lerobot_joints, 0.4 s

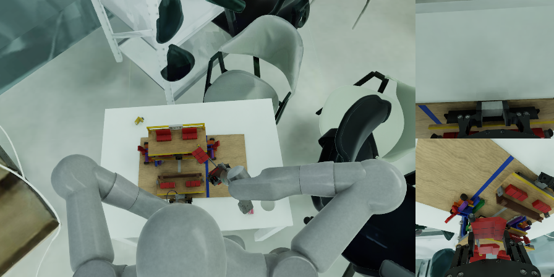R joints 112 47 -126 -131 -50 -22 45, 354 -84 186, 41 24 -88, -56 83 -3, 43. L joints -86 14 135 -117 37 33 -60, 298 60 24, 43 -1 -91, 1 100 0, 30. Camera 18 -35 1278, 40 -2 -92, -7 -100 -1
{"right_j1.pos": 111.6, "right_j2.pos": 47.5, "right_j3.pos": -126.4, "right_j4.pos": -131.1, "right_j5.pos": -50.1, "right_j6.pos": -21.8, "right_j7.pos": 45.0, "right_grip.pos": 61, "left_j1.pos": -86.1, "left_j2.pos": 13.5, "left_j3.pos": 135.1, "left_j4.pos": -117.5, "left_j5.pos": 37.1, "left_j6.pos": 33.4, "left_j7.pos": -59.8, "left_grip.pos": 42}

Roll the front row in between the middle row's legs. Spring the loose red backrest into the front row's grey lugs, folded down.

{"right_j1.pos": 110.0, "right_j2.pos": 43.5, "right_j3.pos": -126.0, "right_j4.pos": -126.5, "right_j5.pos": -63.4, "right_j6.pos": -30.6, "right_j7.pos": 28.9, "right_grip.pos": 0, "left_j1.pos": -86.1, "left_j2.pos": 13.5, "left_j3.pos": 135.1, "left_j4.pos": -117.5, "left_j5.pos": 37.1, "left_j6.pos": 33.4, "left_j7.pos": -59.7, "left_grip.pos": 0}
